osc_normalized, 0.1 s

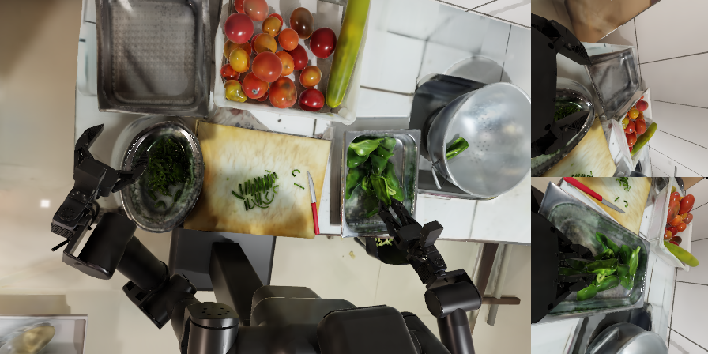R 262 -356 188, 61 21 -76, 32 -95 0, 29. L 370 443 272, 75 -32 -59, -38 -92 2, 103. Camera 385 339 1195, -8 -26 -96, 14 -96 25

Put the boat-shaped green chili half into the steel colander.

[-0.010, 0.003, 0.074, -0.010, 0.004, -0.006, 0.53, 0.000, 0.000, 0.000, 0.000, 0.000, 0.000, -1.00]
